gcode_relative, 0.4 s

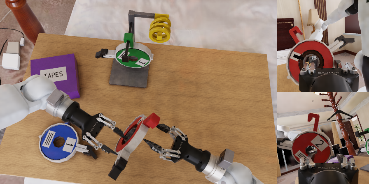R 414 -24 265, 29 94 18, 93 -23 -29, 67. L 346 48 294, -38 -91 -17, -92 40 -6, 48. Camera 151 -32 1072, 44 7 -90, 17 -99 0

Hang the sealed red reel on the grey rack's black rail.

T1 G91 G1 X3.0 Y16.5 Z6.3 A0.2 B0.1 C-0.4 S67.8
T2 G91 G1 X0.0 Y0.0 Z0.0 A0.0 B0.0 C0.0 S5.4
